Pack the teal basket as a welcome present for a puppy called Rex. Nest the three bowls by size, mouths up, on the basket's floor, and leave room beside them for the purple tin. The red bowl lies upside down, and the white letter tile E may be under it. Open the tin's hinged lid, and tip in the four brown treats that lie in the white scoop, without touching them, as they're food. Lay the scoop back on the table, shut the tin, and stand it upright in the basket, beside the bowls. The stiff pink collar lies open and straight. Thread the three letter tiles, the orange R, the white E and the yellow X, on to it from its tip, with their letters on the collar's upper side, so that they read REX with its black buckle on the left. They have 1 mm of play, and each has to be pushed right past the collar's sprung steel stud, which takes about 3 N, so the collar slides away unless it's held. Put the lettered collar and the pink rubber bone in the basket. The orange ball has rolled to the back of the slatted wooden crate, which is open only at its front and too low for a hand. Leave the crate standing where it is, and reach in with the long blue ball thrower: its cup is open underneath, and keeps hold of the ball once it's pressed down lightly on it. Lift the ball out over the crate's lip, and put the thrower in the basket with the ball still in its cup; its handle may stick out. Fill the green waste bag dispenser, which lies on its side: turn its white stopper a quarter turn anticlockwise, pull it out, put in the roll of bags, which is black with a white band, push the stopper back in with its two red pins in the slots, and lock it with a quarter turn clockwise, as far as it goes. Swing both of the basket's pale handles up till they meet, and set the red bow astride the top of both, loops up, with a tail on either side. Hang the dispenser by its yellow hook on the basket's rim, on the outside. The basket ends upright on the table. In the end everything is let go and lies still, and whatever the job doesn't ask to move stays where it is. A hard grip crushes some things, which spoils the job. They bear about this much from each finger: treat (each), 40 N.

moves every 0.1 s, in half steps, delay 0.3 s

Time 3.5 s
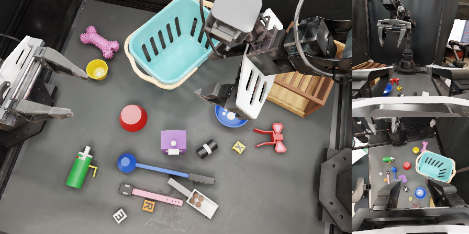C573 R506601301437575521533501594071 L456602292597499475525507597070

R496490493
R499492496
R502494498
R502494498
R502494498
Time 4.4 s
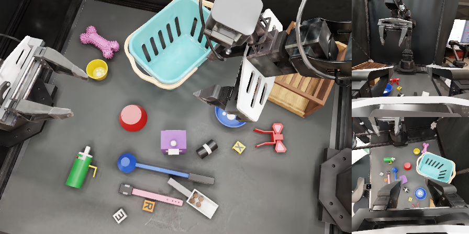C573 R506600300436574521531500595071 L456602292597499475525507597070

R505528513498496492460
R510552528498494482460
R523594548493492471471
R535620566490492463490
R546630568485490462500
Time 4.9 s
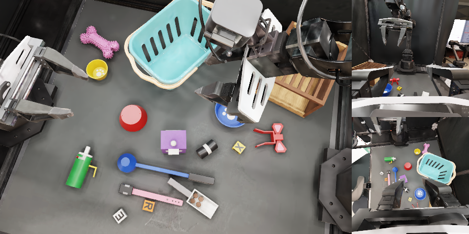C573 R506602300437575519527498596038 L456602292597499475525507597070

R555640563481488461500
R563638553478484464500
R570638548472484467500
R585642540465480473500
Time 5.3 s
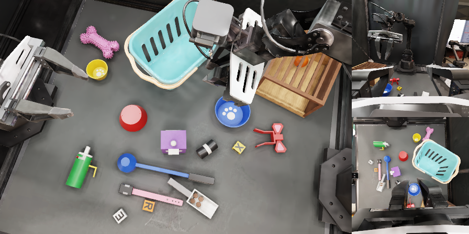C573 R511621311452587511518498598029 L456602292597499475525507597070

R598648535458478477500
R596638526457482481500
R588626517458486487500
R556592502472492492500
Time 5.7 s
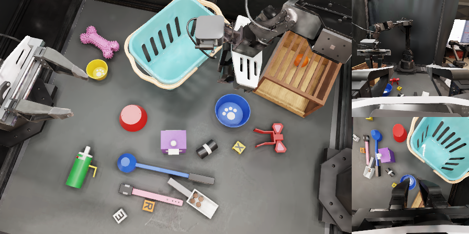C573 R523644319468594490502511599029 L456602292597499475525507597070

R532564495483498496500
R514534491491500496500
R512522489493502497500
R512514489493502497500
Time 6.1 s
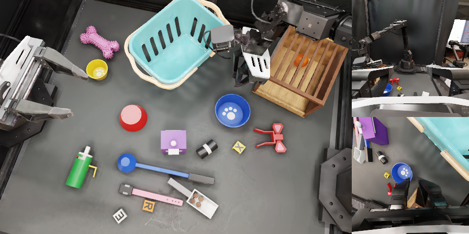C573 R533660323473593474497526597029 L456602292597499475525507597070

R512512489493500497500
R512510489493500497500
R512510489493502497500
R510508492
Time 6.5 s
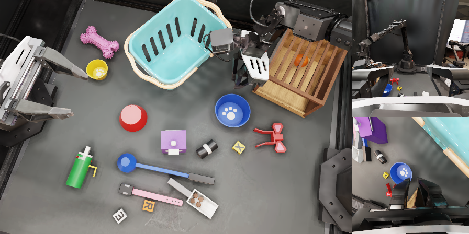C573 R533661323473593474497526596029 L456602292597499475525507597070

R507506496
R506502501
hold
hold
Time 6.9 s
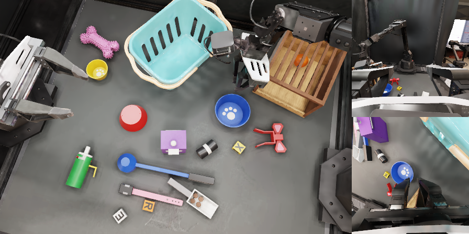C573 R534662322474592472497529596029 L456602292597499475525507597070

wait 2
R492526494
R485552489
R485552487
R484536485
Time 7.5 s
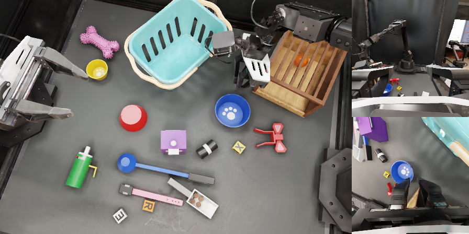C573 R535664321474592471498529596029 L456602292597499475525507597070

R487524487
R489522486
R490514490
R492508490
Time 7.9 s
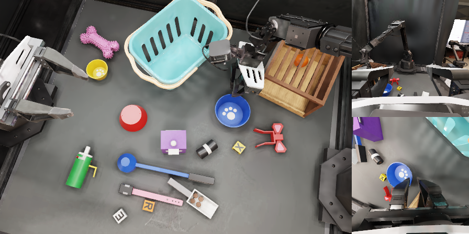C573 R533671321474592471499529596029 L456602292597499475525507597070

R492504492
R494502491
R494502493
R492500494
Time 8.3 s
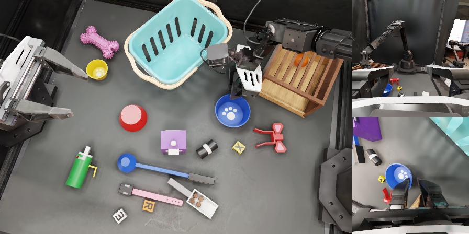C573 R533673320474592471499529596029 L456602292597499475525507597070

R495500495
hold
hold
hold
R500500500500498498472
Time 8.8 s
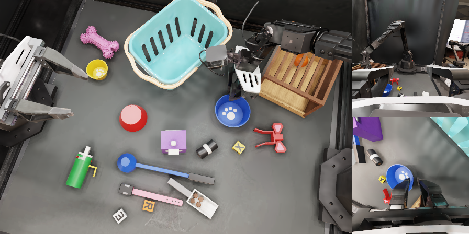C573 R532673319474592471498529596028 L456602292597499475525507597070

R498498500500498500472
R498498500502500500486
R499498504
R498498502
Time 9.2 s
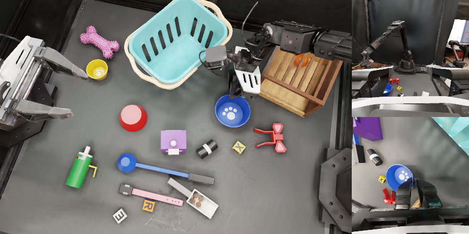C573 R532673319475592471498530596002 L456602292597499475525507597070

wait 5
R500466502
R498436500
R482400518502504500498
R465380537502508500498
R448376553506516499498
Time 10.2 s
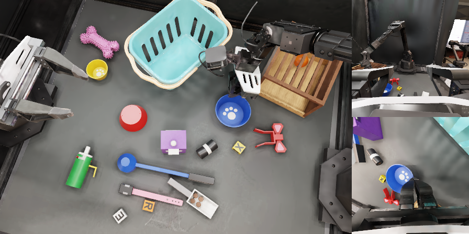C573 R532670319476593471498529596003 L456602292597499475525507597070

R438376563507520496498
R434374564509528496498
R439374559509536494498
R439392559511542493498
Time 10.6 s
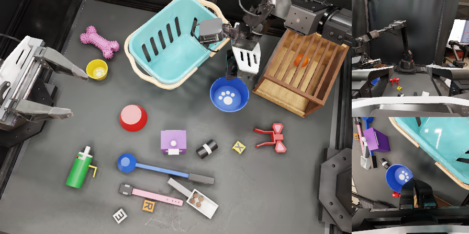C573 R524649327475594476508527596003 L456602292597499475525507597070

R441414556513542493498
R438454555513544495498
R438486555512544497498
R438528555513544501498
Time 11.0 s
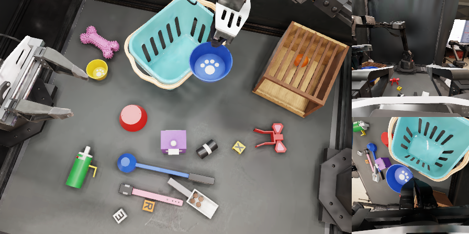C573 R513630337475596488534520592003 L456602292597499475525507597070

R438554553511544504498
R445572545512536506498
R453580537510530506498
R469592525507520505498
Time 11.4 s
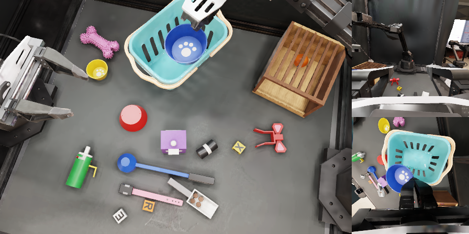C573 R502634346474597501559515579003 L456602292597499475525507597070

R483604516504512501498
R496604509
R499600504
R503578503
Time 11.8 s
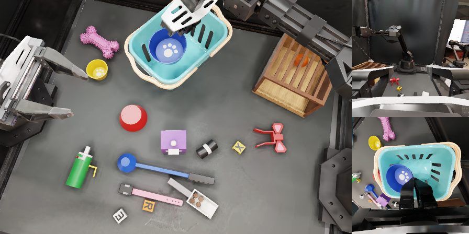C573 R495649350472596510569513571003 L456602292597499475525507597070

R504556501
R504536501
R502526502
R502520502
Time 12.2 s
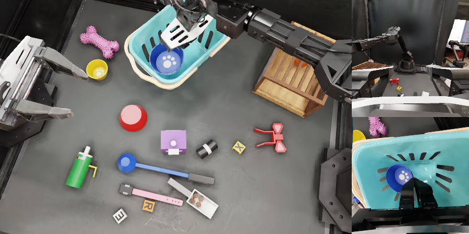C573 R495664351472596510570513570003 L456602292597499475525507597070

R502520502
R504514501
R502506502
R502502502
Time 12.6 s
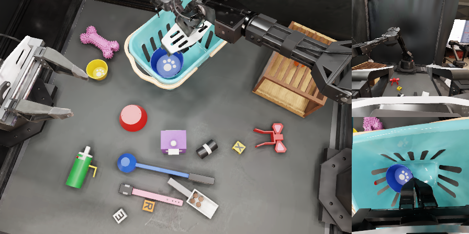C573 R495667351472596511570513570003 L456602292597499475525507597070

R502502502
hold
hold
hold
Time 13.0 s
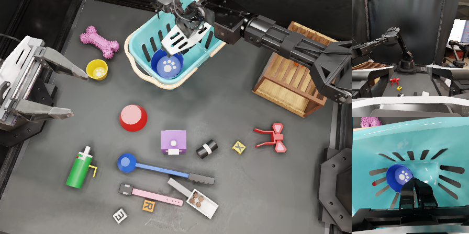C573 R495668351473596510570513570003 L456602292597499475525507597070

hold
R504500501
hold
hold
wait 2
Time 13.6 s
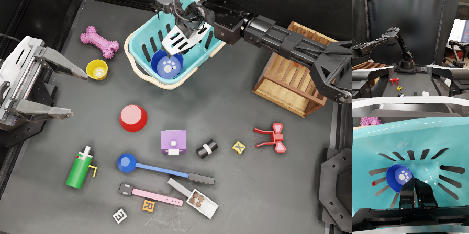C573 R495669351473596510570513570003 L456602292597499475525507597070

hold
R500498502500500500514 L507510486504504516500
R500498500500500500512 L512522473509508531500
R502476500500500500508 L510530455518514551500
R506454499 L502536444522518563500
R508414500 L503490430520520545500
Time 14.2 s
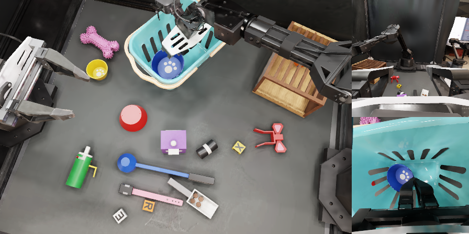C573 R495669350473596510570513570013 L457604291596508474526508596070

R507378503 L508442418517524521500
R503360505505500505500 L510418410513528503500
R501358504505502505500 L510416406510530500500
R485380487505506503540 L501442405512532506500
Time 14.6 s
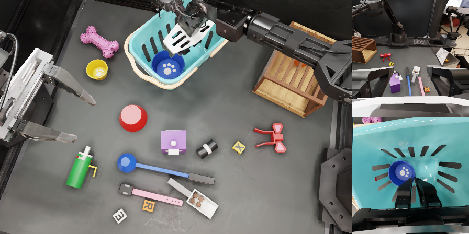C573 R497660349475596508570513571013 L458604279586538465536506593070

R471402470504510501540 L495462403513532513500
R439432430503512497540 L477490399519534522500
R413452396505514495524 L461508392525536527500
R405476376505516495512 L459514411524532523500
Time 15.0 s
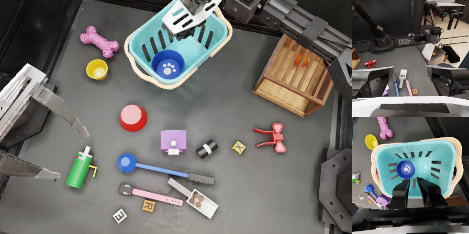C573 R497642348475596510573512568046 L459595263576545453552501585070

R410494373507516494500 L465508436518524516500
R421498376508518498500 L481498469508512508500
R430498378510520500500 L491490488502506502500
R441508384510520500500 L497486497
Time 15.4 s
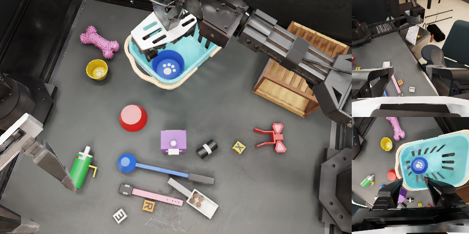C573 R482636328479597514580509559070 L453599247558563448567499574070

R446522389510518500500 L498484498
R460546413508512498500 L498486500
R470566439505510497500 L498486500
R485602469503506493500 L498486500
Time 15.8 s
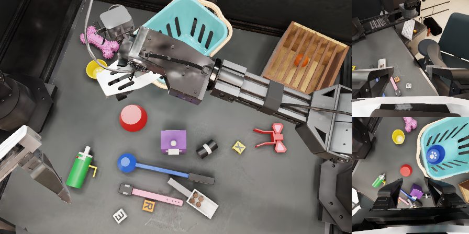C573 R471638307481596521587506549070 L452600245555565448569500573070

R495626489500504490500 L498488500
R500612498500500490500 L498494500
R502586502500500492500
R503550503
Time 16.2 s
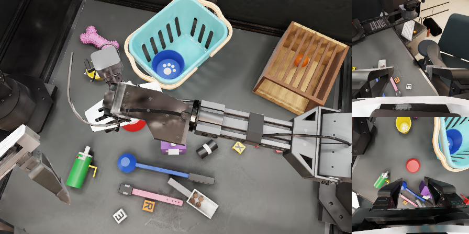C573 R467652299484596523589504546070 L452598245556564448569499572070

R503524505
R503510503
R503510503
R503508503
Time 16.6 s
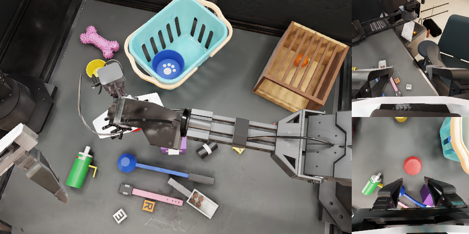C573 R467662298486597522589502546070 L452598245556564447569499572070

R501508504
R502506502
hold
hold
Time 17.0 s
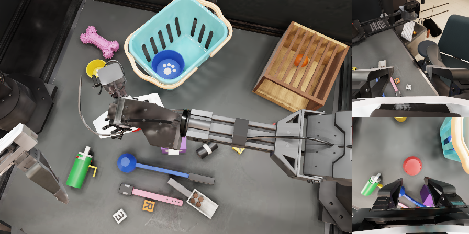C573 R467662299487597523589501546070 L452598245556564447569499572070

hold
R498518502
R496534509
R496546511
R495548513
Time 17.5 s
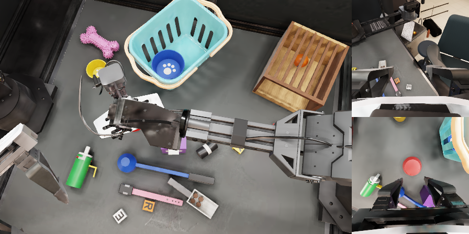C573 R467663299487596523589501546070 L452598245556564447569499572070

R493534522
R491522531
R486508538
R483500541
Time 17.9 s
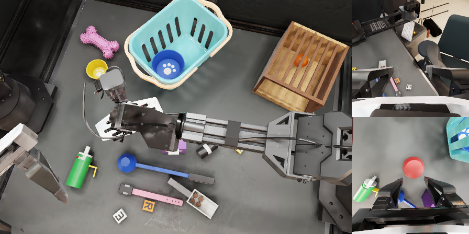C573 R466672299488597523589500546070 L452598245556564447569499572070

R488494529
R491492516
R494490508
R495490505
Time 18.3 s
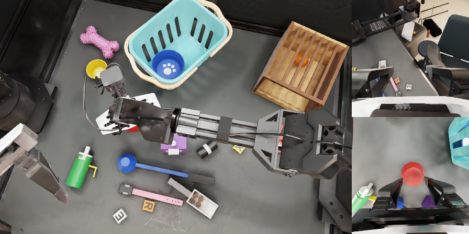C573 R465674305489597523589500545070 L452598245556564447569499572070

R495488505
R495488505
R495490505
R497492505
R498494502
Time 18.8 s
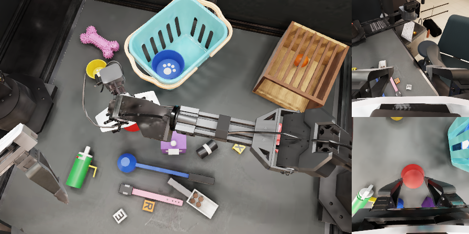C573 R464674305488597523589500546070 L452598245556564447569499572070

R499496504
hold
hold
hold
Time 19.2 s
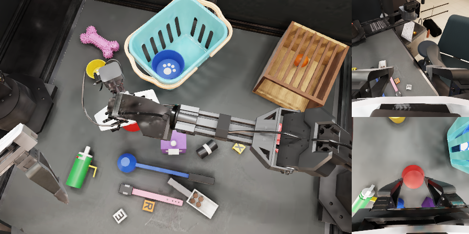C573 R464673306488597523589501545070 L452598245556564447569499572070

hold
hold
R502500500500498500480
R500500498500500500480
R500502500500500500488
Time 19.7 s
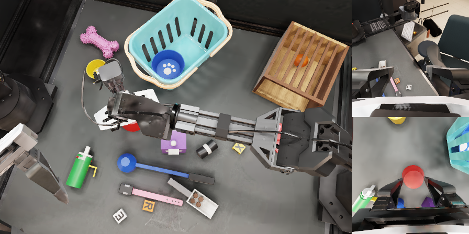C573 R464673306487597523589501546070 L452598245556564447569499572070

R502500500500500500488
R502500500500500500488
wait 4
R502472500
R502442500
R503418495489510507490
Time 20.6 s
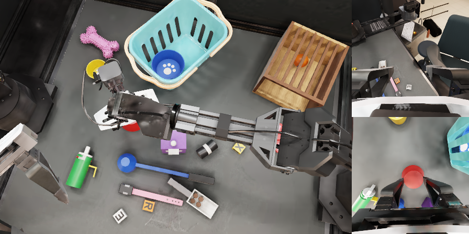C573 R464673306487596523589501546062 L452598245556564447569499572070

R500404492479518515490
R506404488460534523490
R511412485446546526490
R515416484440552526490
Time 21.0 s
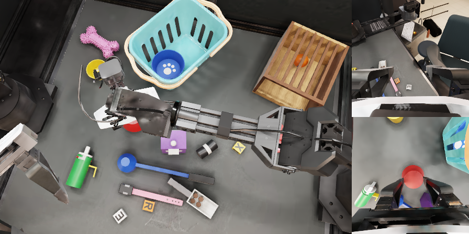C573 R466666304489598517591503542062 L452598245556564447569499572070

R515418482440552524490
R510412479440548524490 L513508524514500489460
R508408480440548524490 L525514546528502479460
R509408486439548522490 L537520576546504467469
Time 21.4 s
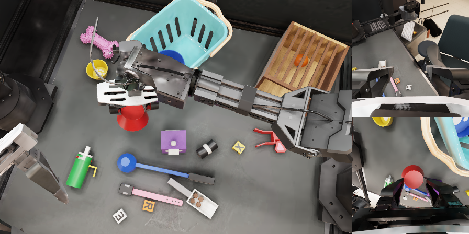C573 R469653302476596489597525507062 L452598245556564447569499572070

R510408490437548522490 L547522598559506460488
R509408494437550522490 L550522612567504460500
R510408498437550522490 L546516615569504460500
R510410500437552522490 L540508614572506463500
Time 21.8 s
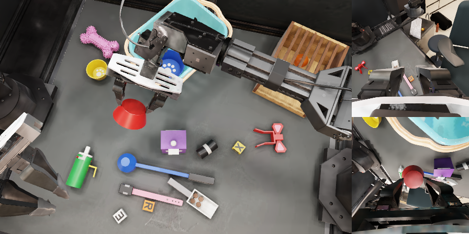C573 R471640300458584465589531467062 L457600255566564460569469565027

R509414504435552521490 L535506611572506465500
R511414514435552521490 L533500609573504469500
R514418528435550521490 L528496606575504471500
R521418540437552520490 L522490600576506475500
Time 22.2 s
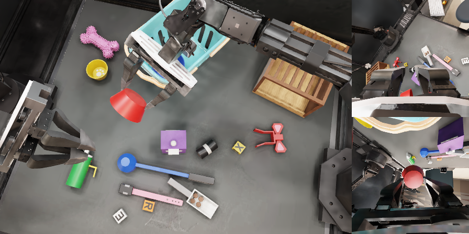C573 R473626301436562454569519430062 L464602274579559484560430539027

R525420550436552518490 L518488598577504477500
R522438542448540516490 L513484593578504481500
R515454531462528513490 L508480588578502482500
R506474517477516507490 L505486567560502486500
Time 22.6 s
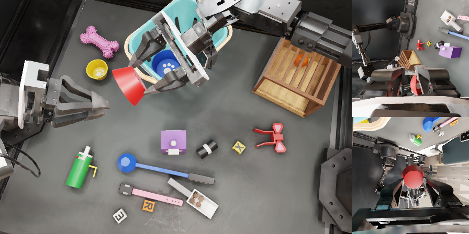C573 R477613308417537459542494409062 L468600290588547505547412498027

R499486504489506505490 L501490551545500492500
R498492500495502503490 L501496531526498496500
R498494498 L502502516510498498500
R498494498 L500504510
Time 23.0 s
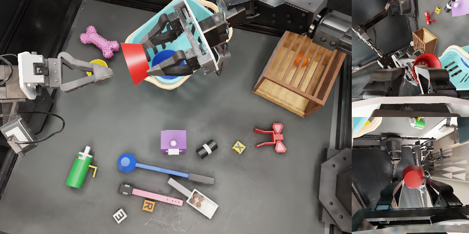C573 R480609312410528465530482407062 L469596302593533518538415462027

R498494498 L502506508
R498494498 L502506508
R498494498 L500508508
L501506506
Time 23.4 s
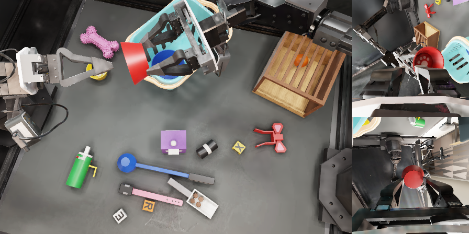C573 R480608312410527465530481407062 L469596303593531519536416459027

L501504504
hold
hold
hold
